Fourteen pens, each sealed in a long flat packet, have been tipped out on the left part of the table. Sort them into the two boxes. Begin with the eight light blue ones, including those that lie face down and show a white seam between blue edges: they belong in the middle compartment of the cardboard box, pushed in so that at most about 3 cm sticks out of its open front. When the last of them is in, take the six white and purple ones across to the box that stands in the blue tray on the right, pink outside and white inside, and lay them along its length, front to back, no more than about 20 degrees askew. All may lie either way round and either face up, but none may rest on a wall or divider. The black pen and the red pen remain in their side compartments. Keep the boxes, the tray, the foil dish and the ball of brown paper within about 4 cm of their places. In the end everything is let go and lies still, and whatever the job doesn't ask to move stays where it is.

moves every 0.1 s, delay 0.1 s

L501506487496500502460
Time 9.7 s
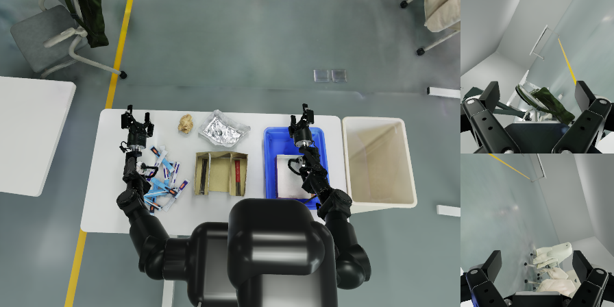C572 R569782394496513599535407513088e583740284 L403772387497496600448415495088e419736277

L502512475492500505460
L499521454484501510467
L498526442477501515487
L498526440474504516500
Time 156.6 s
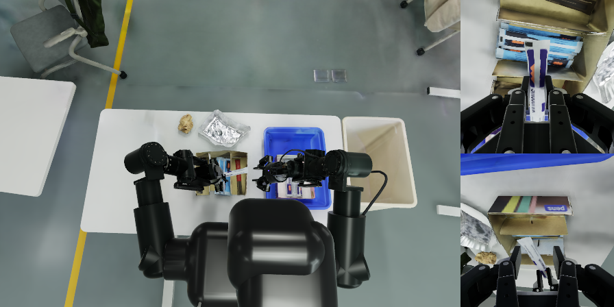C572 R517787320451587509502512401044e570677303 L489799320514597520519518403020e440689307

R468510503505482504500 L510500497
R483508500502491502500
R494504499e503508502
Re507504501
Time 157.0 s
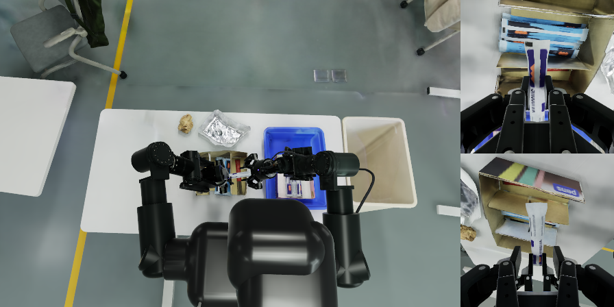C572 R509789320447585505517516403044e567682304 L491799319514597520517518403020e444689308

R502500501
R502500502
hold
hold
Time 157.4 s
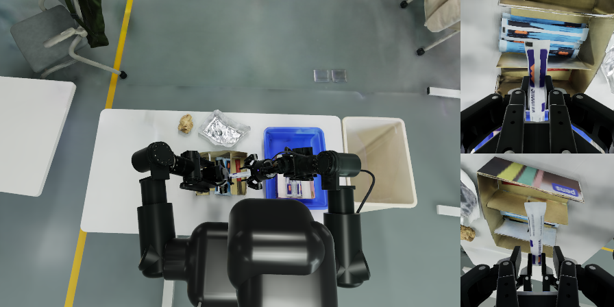C572 R509790320447584505517516403044e568683305 L491799319514597520517518403020e444689308

hold
hold
R494510501
R488519501
R485522498
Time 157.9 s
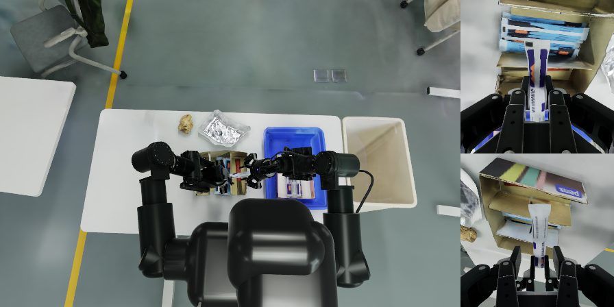C572 R508793321447584506516517403044e568687305 L491799319514597520517518403020e444690308

R486521499e502528502
R492512499500500500460e509521501
R499505499499501501460
R501501500499500501469
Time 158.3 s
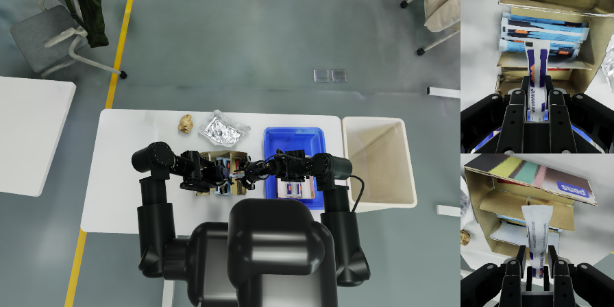C572 R504798321447584505517517403020e567694305 L491799319514597520517518403020e444690308

R500500500500500500481
R500500500500500500481
R500500500500500500481
L500500500500500500523
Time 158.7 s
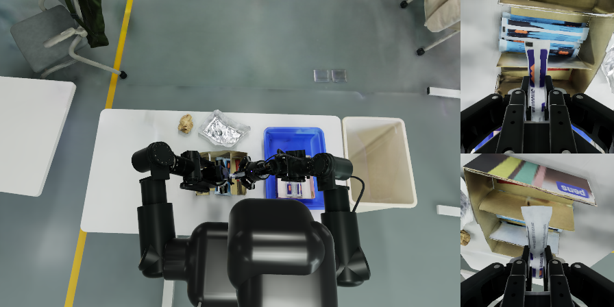C572 R504798321446584505517516403020e568694306 L492799319514597520517518403020e444690308

L500500500500500500523
L500500500500500500519
L500500500500500500505
hold
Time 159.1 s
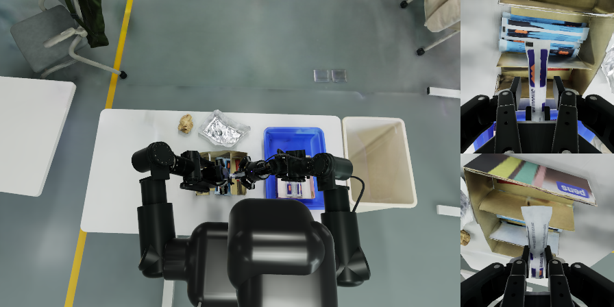C572 R504798321446584505517516403020e568694306 L492799319514597520517518403042e443688308

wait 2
L496486498
L492472497
R514501502 L467470498500494498500
R527501504500501500490e526501499 L445475497499488496500
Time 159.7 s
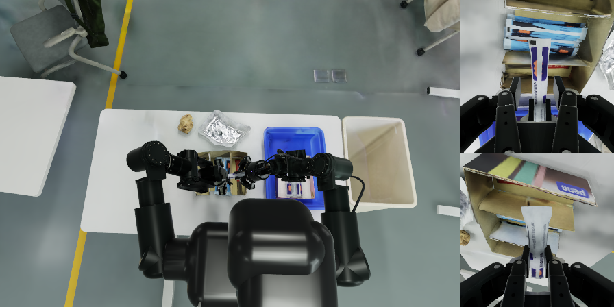C572 R506798321446584505517516403020e571694305 L487791317516597519519516403042e436683304

R542503506496514496490e536500498 L430486496496480495500
R550505506493527494490 L429493498495474493500
R547506504493531494490 L426498496495473493500
R540507502493531495490 L426499495494474493500
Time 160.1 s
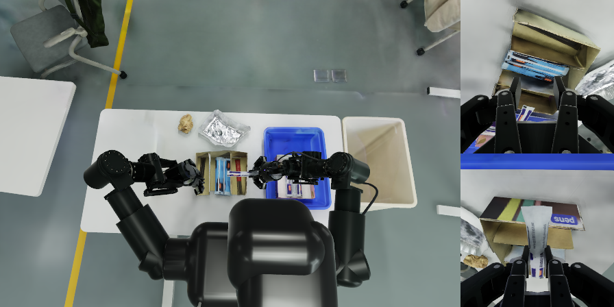C572 R523800324455588514488509401020e582694304 L460788314518597517548507412042e415677292

R535507500495530497490 L441499497496481496500
R534507500496530497490 L454499500499487498500
R533508498496531498490 L477499499499494499500e487501482
R531507499498531499490 L490500500
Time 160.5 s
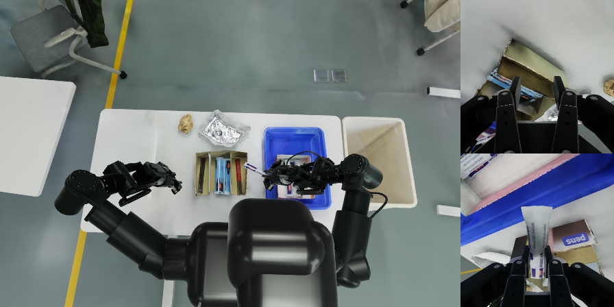C572 R537803325468591526445505416020e590696302 L442787313519597516563501423042e404676280

R532508498499531500490 L498501499
R531507499500531501490 L498501499
R533508498501531502490
R534509498502531503490
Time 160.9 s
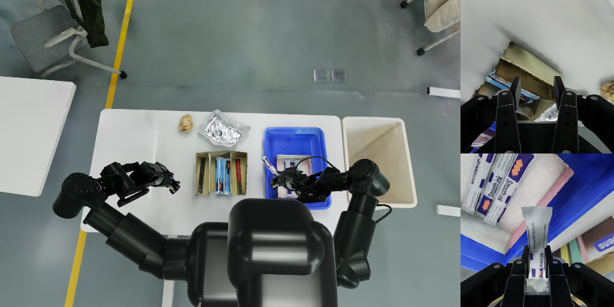C572 R549806326482590539414504449020e598701298 L442787313519597516564500423042e403676279

R538510497503531504490
R541510497504530505490e512510491
R538510497503524504490e507504495
R531508499503516502490
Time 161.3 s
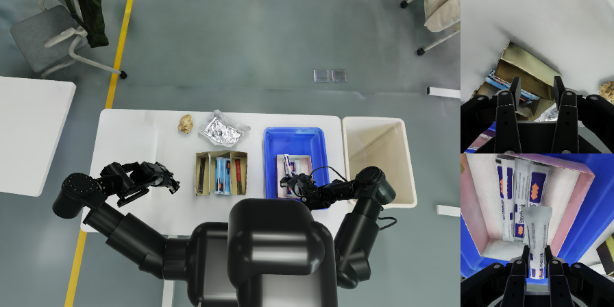C572 R565809326494587549401500489020e603706295 L442787313519597516564500423042e403676279

R517504500502508501490
R507502498
hold
hold
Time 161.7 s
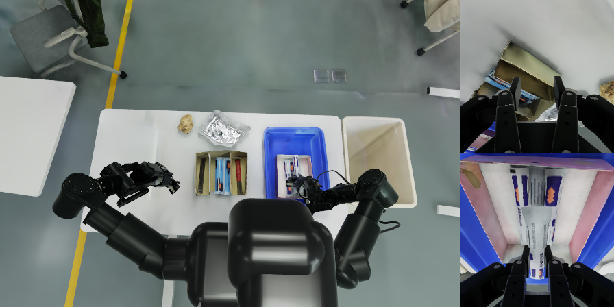C572 R569810326497586550400499496020e604708293 L442787313519597516564500423042e403676279

hold
R500514500
R500528500
R499537498
R498537497
R497527497
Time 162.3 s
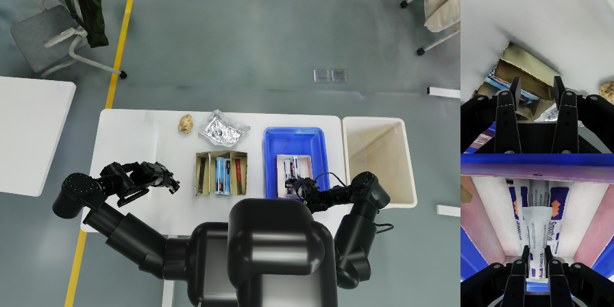C572 R570823326497586551400499496020e601715293 L442787313519597516564500423042e403676279

R498517497e489511501
R498507499500500501514e491503503
R498502501500499500513
R498499502501499500510
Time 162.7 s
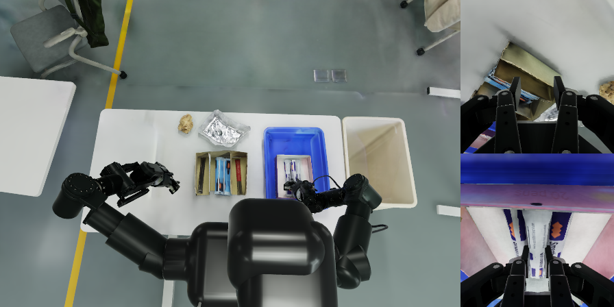C572 R569827325497586550400499496030e598719293 L442787313519597516564500423042e403676279

hold
hold
hold
R499491500
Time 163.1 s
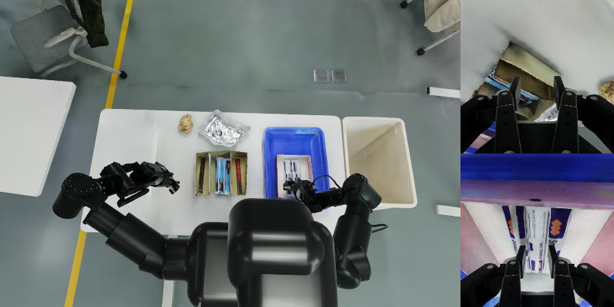C572 R569827326497586551400499496032e599717293 L442787313519597516564500423042e403676279

R499481500
R501460502
R502445503
R516440502
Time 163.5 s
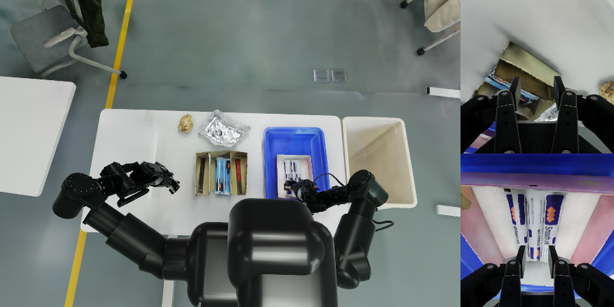C572 R569813324497587550400499495032e603707293 L442787313519597516564500423042e403676279

R530441497e526440489
R552458491e532449477
R562473490
R557486488
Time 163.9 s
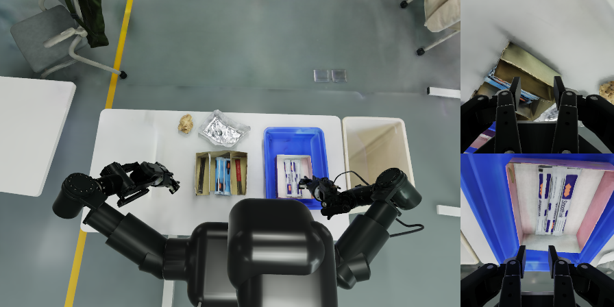C572 R586797320495586550400498493032e613690288 L442787313519597516564500423042e403676279

R544490491501503499500
R522494497
R509497500
R501498502
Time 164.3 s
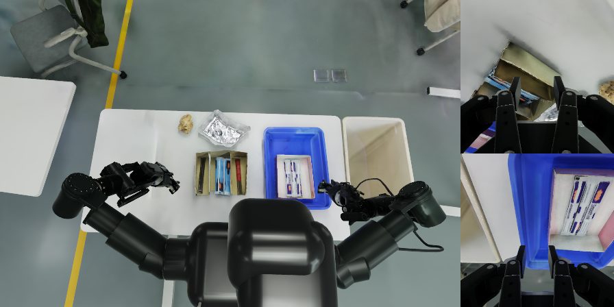C572 R596795318497586551400499496032e620685280 L442787313519597516564500423042e403676279

R500499501
hold
hold
hold
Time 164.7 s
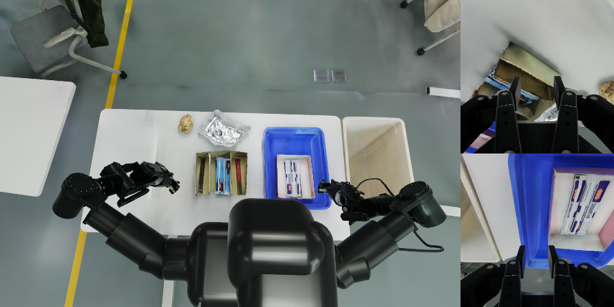C572 R596795318497586551400499496032e620684279 L442787313519597516564500423042e403676279

hold
hold
hold
hold
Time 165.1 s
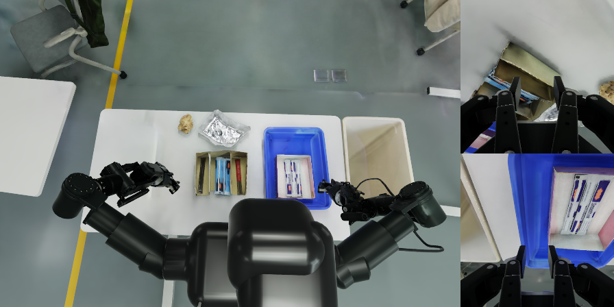C572 R596794318497586551400499496032e620684279 L442787313519597516564500423042e403676279

hold
hold
hold
hold
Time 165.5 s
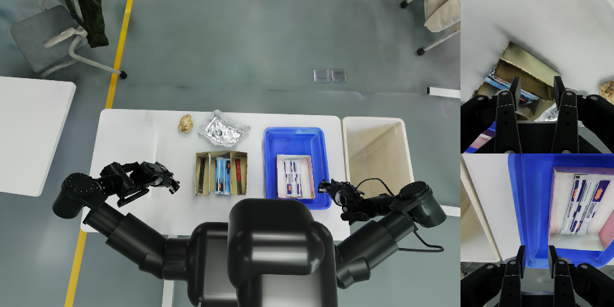C572 R596794318497586551400499496032e620684279 L442787313519597516564500423042e403676279

done
